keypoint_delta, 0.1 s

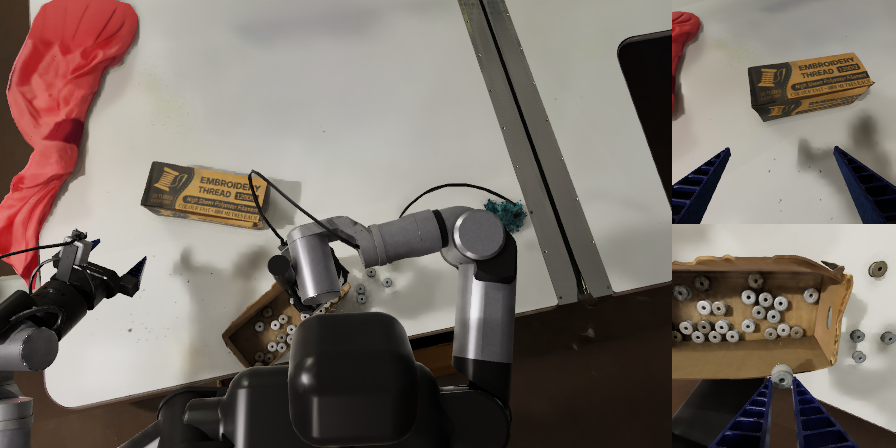R -14 1082 167, 1 100 -1, 74 0 68, 20. L -431 999 248, 27 60 75, 94 1 -35, 103. Camera 1221, 1 96 29, 100 -1 0

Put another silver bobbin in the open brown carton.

R466502495510500509492500493
